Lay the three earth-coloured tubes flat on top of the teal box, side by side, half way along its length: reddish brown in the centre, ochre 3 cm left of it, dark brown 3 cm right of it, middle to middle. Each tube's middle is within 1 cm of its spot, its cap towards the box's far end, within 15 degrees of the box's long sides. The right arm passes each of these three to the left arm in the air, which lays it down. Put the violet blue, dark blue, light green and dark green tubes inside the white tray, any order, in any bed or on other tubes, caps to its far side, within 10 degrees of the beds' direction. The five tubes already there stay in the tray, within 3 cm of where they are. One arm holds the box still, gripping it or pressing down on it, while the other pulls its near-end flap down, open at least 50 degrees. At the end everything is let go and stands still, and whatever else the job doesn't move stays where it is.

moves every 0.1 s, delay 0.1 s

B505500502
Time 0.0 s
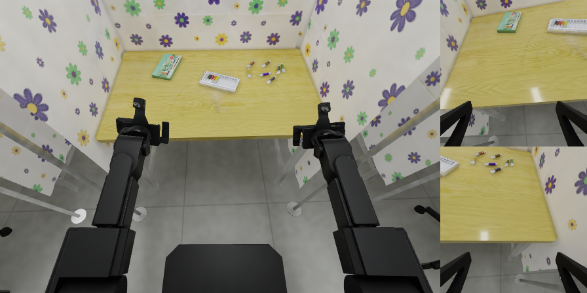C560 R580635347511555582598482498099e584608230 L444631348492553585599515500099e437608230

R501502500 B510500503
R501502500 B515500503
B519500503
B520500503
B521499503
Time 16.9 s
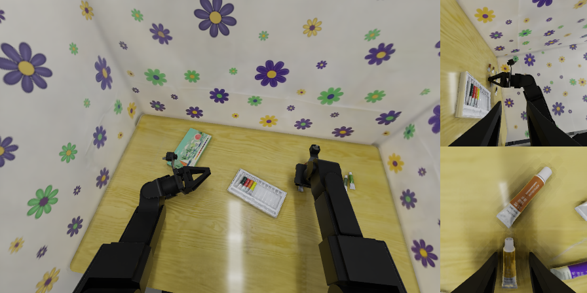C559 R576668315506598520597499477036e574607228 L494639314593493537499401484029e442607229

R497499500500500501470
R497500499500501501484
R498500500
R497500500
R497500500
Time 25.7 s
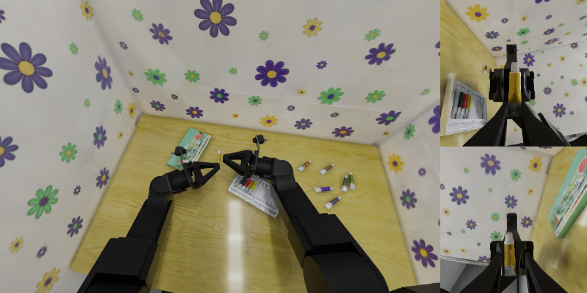C559 R506637323403499525503599514027e567607242 L499637317593496536503402482015e443607231

R542500502494512483500 L476502511506500522490
R538494506494512483500e521498474 L479501513507501523490
R538492508494512483500e519497480 L479499516507501522490
R540494506494511482500 L479498517507501523490
R537496505493511483500 L480495522507502523490
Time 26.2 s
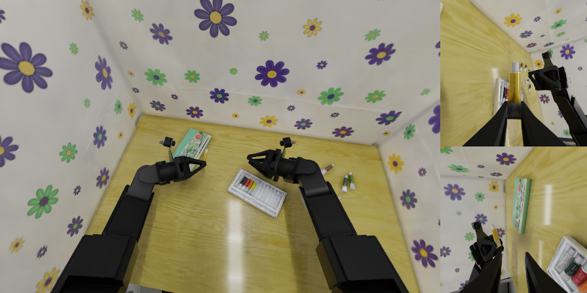C559 R526642325416534542533594490027e577606230 L488643321588532536542412476015e434605232

R537496506493511483500 L483490525508502522490
R539497507493512482500 L483490526509502523490
R539497507493512482500 L484491523509503522490
R538497506493512483500 L483492523508503523490
R538496507492512482500 L482493524508502523490
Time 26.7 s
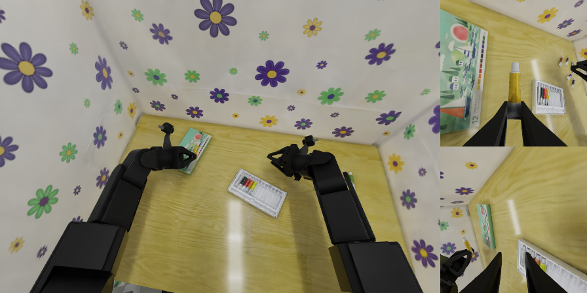C559 R543645327439564547555577467027e580606227 L480645329571560537571437468015e429603236

R537497508492512482500 L484492524508502522490
R534494512493510483500 L484493523507502522490
R534494513493510483500 L484493524507503523490
R535496512493511483500e504496525 L484493524508503523490
R535500509491511483500e504495527 L485496522506503522490
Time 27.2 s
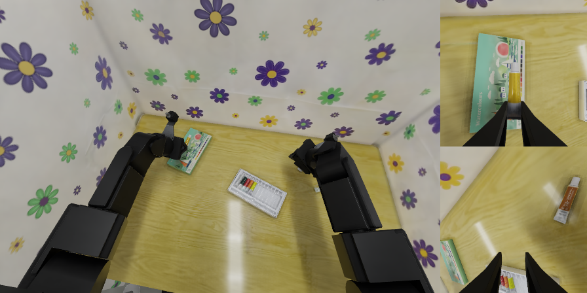C559 R564648328476587543564547440027e583605233 L471646339540581543589476461015e426601244

R533502509490511483500 L486499520504502520490
R534506508489510483500 L490506514499502512490
R535508507488510484500 L494514507493501505490
R523514504488506490500 L494517503492500503490
R510519502489502495500 L498513503494500501490
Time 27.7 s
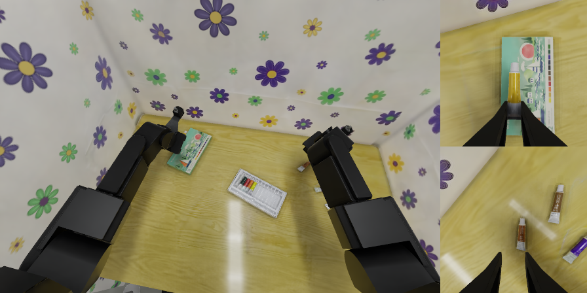C559 R582649332512596526559514421027e585601248 L465650346517589542591502458015e426598253

R505518499490501498500 L500507503496500500490
R503515499492500499500 L501504503
R501508501496500499500 L503500503
R500505501497500499500 L504499503
R498502502 L504497504
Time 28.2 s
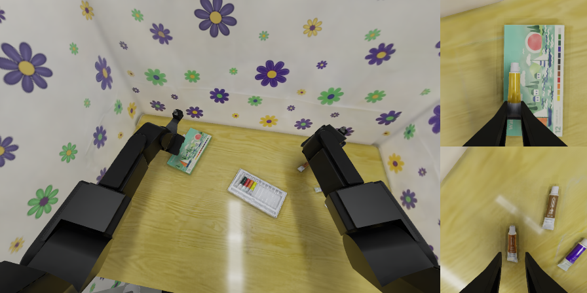C559 R584656331516598513558502419027e586599255 L463653345516591537591501458015e426598255

R498500503 L504497504
R498498503 L504497504
R498499502 L504497504
R498499502 L503498503
R498499502 L503500501
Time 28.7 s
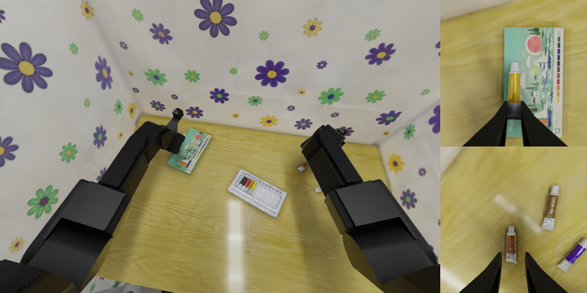C559 R585657331516598512558500419027e586599256 L463653346516591538591501458015e426597256

R500498502 L502500499
R500499502
hold
hold
hold
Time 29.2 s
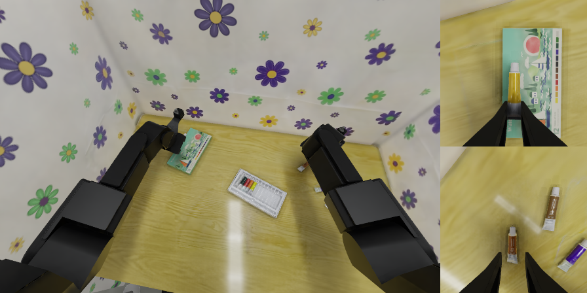C559 R585657332516598512559500419027e585599256 L464653346517591537591501458015e426597256

hold
R500509500500501500509 L501508501
R500516501500501500509 L500514502
R495519499499501502506 L500518500
R492513499499501503500 L498513499
R494510499499501503500 L497510500
R496509501 L498508501
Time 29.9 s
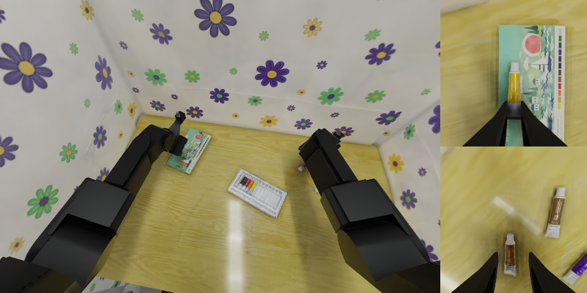C559 R585662332518598511558499419036e584599256 L465657346518591538591500458015e427597257

R495509500 L498509501
R494510500 L499509500499501501490
R494509501 L498509500
R494509500 L498508501
R494508500 L498508500
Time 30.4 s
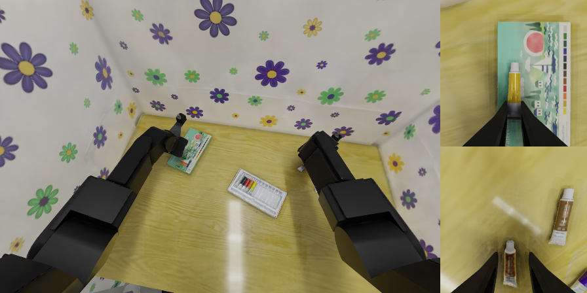C559 R586666332518598512559499419036e582599257 L465660347518591537590499457015e428597258

R493506499 L499506500
R494503500 L498503500
R494501501 L498501500
R494501501 L498501500
R494500501
R494501501 L498501500
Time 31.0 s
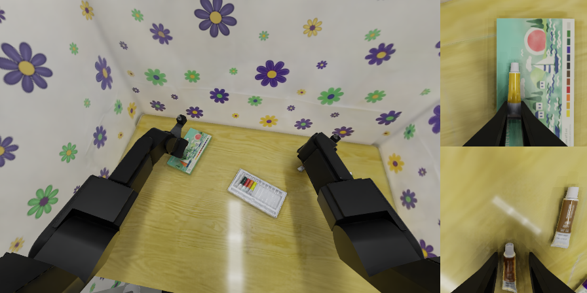C559 R586668332518598511558499419036e581600258 L465662347518591537590500457015e428597259

R496500501
R497500500
hold
hold
hold
R499500500501501500471 L500500500500500500514
